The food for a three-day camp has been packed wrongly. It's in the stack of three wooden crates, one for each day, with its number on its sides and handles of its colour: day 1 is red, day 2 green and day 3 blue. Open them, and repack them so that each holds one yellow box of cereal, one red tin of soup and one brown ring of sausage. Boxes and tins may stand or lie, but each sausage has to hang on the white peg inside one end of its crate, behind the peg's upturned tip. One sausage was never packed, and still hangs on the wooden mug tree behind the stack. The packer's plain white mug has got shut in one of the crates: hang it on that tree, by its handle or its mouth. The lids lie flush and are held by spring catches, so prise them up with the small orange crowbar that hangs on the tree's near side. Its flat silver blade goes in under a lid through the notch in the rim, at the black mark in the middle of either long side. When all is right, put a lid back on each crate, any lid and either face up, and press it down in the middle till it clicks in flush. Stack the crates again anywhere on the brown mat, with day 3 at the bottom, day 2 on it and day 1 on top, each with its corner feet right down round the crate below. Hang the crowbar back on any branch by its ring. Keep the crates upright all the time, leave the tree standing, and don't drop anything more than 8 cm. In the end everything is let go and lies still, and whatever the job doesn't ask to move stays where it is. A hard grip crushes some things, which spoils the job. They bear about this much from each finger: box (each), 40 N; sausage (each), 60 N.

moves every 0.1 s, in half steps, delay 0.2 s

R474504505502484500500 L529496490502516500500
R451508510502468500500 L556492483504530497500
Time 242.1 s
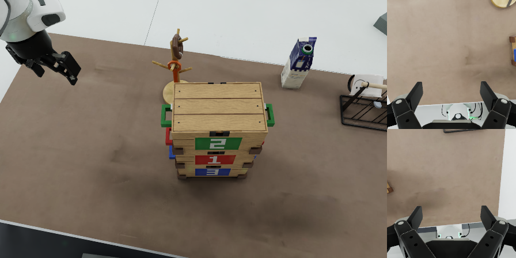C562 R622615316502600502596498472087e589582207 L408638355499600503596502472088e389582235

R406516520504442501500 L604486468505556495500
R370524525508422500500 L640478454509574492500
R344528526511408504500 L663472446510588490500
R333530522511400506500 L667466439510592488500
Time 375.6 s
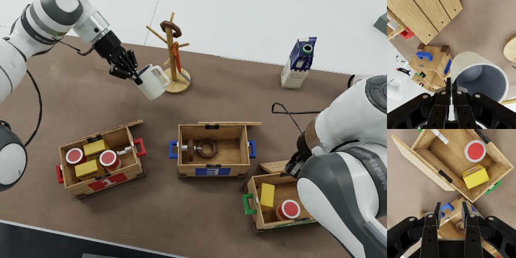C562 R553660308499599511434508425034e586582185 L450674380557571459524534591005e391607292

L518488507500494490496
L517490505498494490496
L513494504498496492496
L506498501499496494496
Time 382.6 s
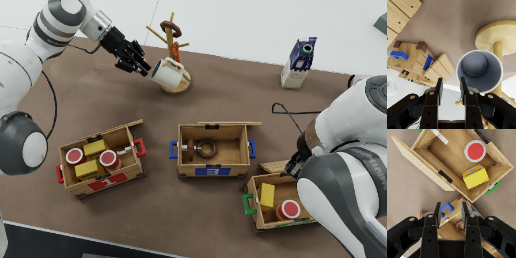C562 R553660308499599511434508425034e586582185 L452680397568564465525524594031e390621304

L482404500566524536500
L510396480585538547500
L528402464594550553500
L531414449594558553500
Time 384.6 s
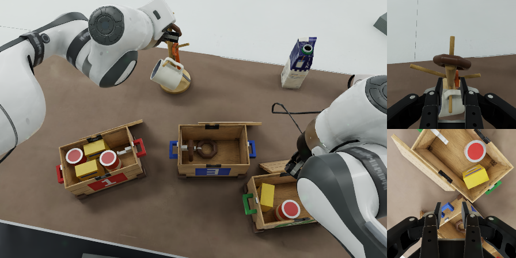C562 R553660308499599511434508425034e586582185 L471652409521571567596499471031e400590266

L496496499
L496498499
L495500497
L495502497
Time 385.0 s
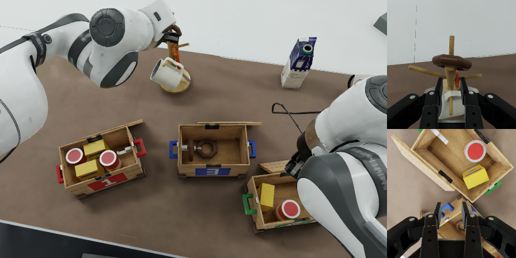C562 R553660308499599511434508425034e586582185 L471652409522570568595500470031e400591267

L497504494
L498506492
L500506492
L500504492
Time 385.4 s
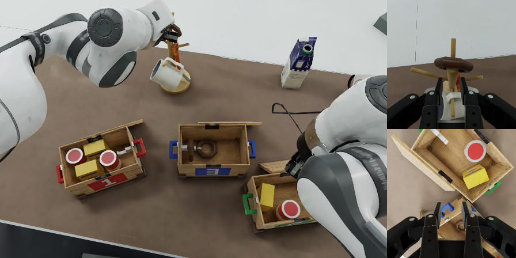C562 R553660308499599511434508425034e586582185 L470652410522569569595500469031e400591267

L499500494
L497496496
L497496496
L497496496
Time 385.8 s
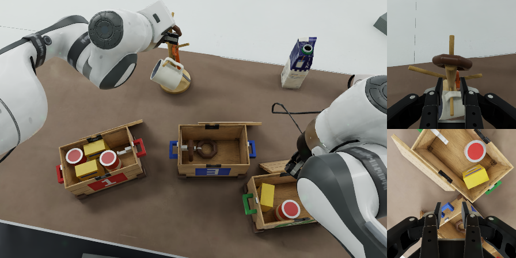C562 R553660308499599511434508425034e586582185 L471653409522570568595500469031e400591267

L497496496
L497496496
L497498496
hold
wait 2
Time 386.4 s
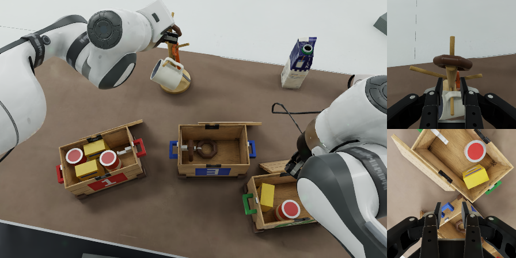C562 R553660308499599511434508425034e586582185 L471652409522569568595500469031e399590267

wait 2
L504512511500500500508
L507522523500500500508
L510534533500500500508
L515542544
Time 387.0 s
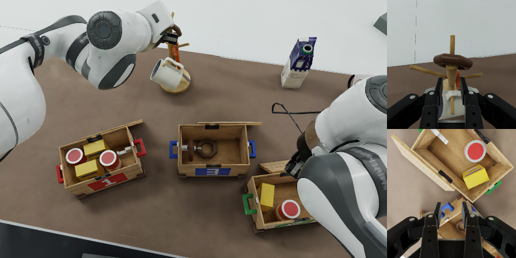C562 R553660308499599511434508425034e586582185 L470653409522570568595500469034e399590267

L518540549
L521534553
L523526555
L523520553
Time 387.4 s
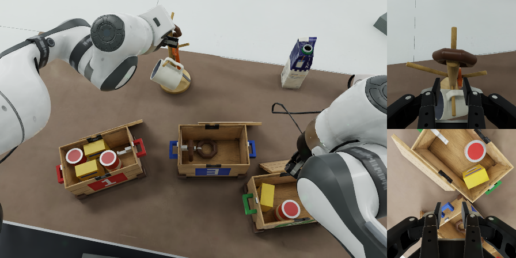C562 R553660308499599511434508425034e586582185 L470658410522571567595501469039e400592269

L519512545
L516506540
L515502534
L514500530
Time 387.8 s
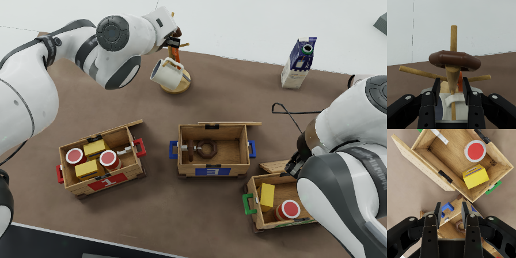C562 R553660308499599511434508425034e586582185 L471661413522571567595501468039e401594272

L514500528
L512502528
L513502524
L512504518
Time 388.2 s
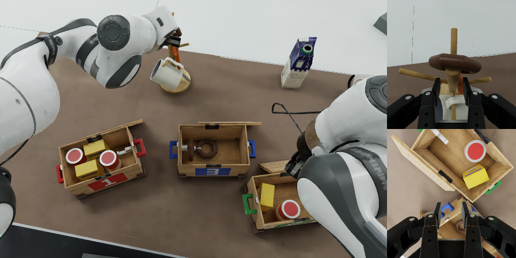C562 R553660308499599511434508425034e586582185 L472661414522571567595501468039e402594273

L510502510
L507500503
L502496498
L497496494
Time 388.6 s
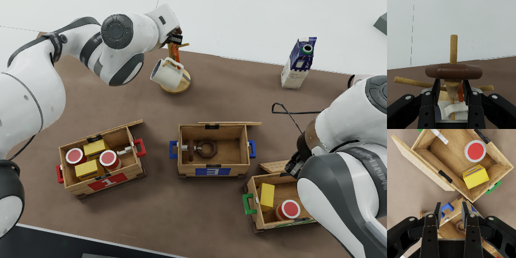C562 R553660308499599511434508425034e586582185 L473661417522570568595500469039e403596276

L495496495
L495498495
L495498493
L495498493
L495498493
L495498493
L497498493
L497500493
L497502493
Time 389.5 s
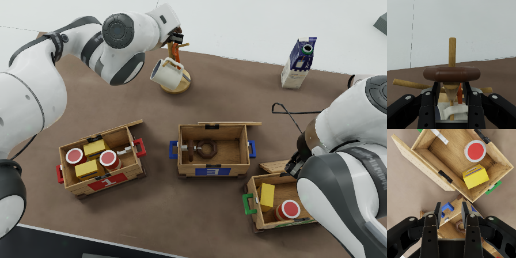C562 R553660308499599511434508425034e586582185 L474661418522569569595500469039e403596276

L497504493
L497504494
L497504496498502500462
L498502498498502500462
